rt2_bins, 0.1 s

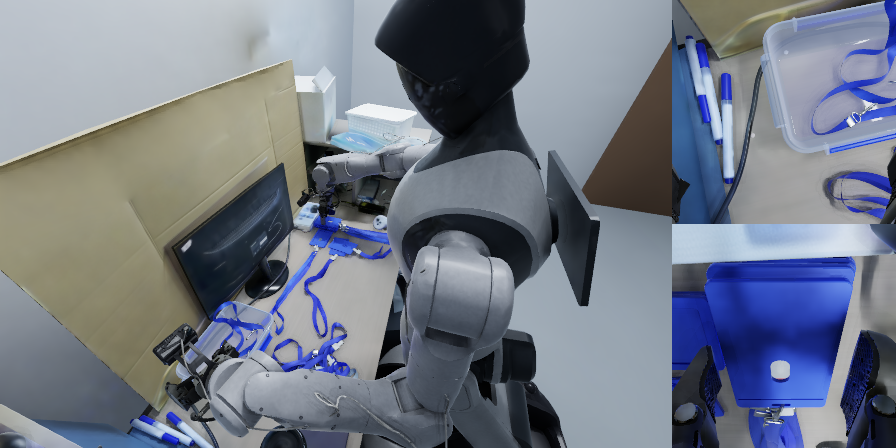R 471 -466 40, 0 0 -100, 2 -100 0, 75. L 451 350 218, 77 -21 -61, -25 -97 3, 121. Camera 72 552 856, 26 -75 -61, -94 -33 0

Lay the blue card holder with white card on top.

0 128 128 128 128 128 128 94 128 128 128 128 128 128 0
